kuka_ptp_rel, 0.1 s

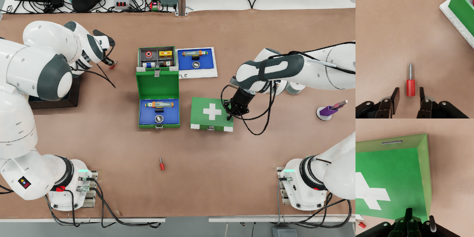R joints 46 6 -9 -146 46 133 9, 252 -209 88, -42 32 -85, -23 -94 -25, 0. L joints -44 31 30 -124 -54 157 63, 590 410 45, 21 -14 -97, -55 -83 0, 35. Camera -99 25 1034, 35 1 -94, 0 -100 -1

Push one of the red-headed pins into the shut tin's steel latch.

R: GRIP(0.2)
L: PTP_REL {A1 0.01, A2 0.32, A3 -0.11, A4 0.13, A5 -0.47, A6 0.11, A7 -0.15}
L: GRIP(35.7)
